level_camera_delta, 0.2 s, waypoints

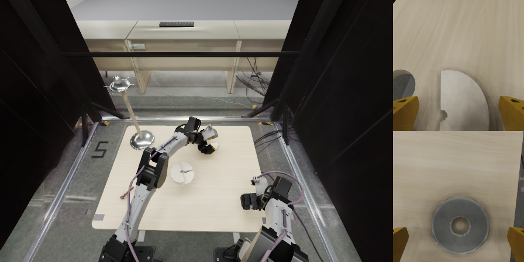R 263 788 258, -4 91 40, 100 1 7, 94. L 80 792 572, 74 64 18, 23 0 -97, 75. Camera 830, -1 76 64, 100 1 0

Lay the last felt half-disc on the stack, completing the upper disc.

R500500500500500500500 L494520495497501501501
